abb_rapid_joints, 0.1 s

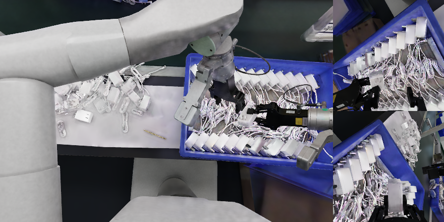R joints -48 101 8 -106 -12 -47 -2, 302 -210 149, 14 84 -52, 54 37 75, 25. L joints -98 9 100 -79 -4 -55 -57, 319 -121 203, -29 -33 -89, 49 75 -44, 53. Camera 159 37 767, 23 2 -97, 4 -100 -1
T_ROB_R: MoveAbsJ [-48.0,100.8,8.2,-105.8,-12.5,-47.3,-2.4], vmax, fine, tool0;
T_ROB_R: g_MoveTo 25.1;
T_ROB_L: MoveAbsJ [-97.7,8.8,99.6,-78.8,-4.5,-54.7,-56.7], vmax, fine, tool0;
T_ROB_L: g_MoveTo 53.4;

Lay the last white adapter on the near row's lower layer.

T_ROB_R: MoveAbsJ [-30.8,99.4,-4.5,-101.2,-4.5,-54.2,15.4], vmax, fine, tool0;
T_ROB_R: g_MoveTo 0.0;
T_ROB_L: MoveAbsJ [-98.9,9.8,98.6,-78.5,-7.1,-55.8,-59.1], vmax, fine, tool0;
T_ROB_L: g_MoveTo 54.0;
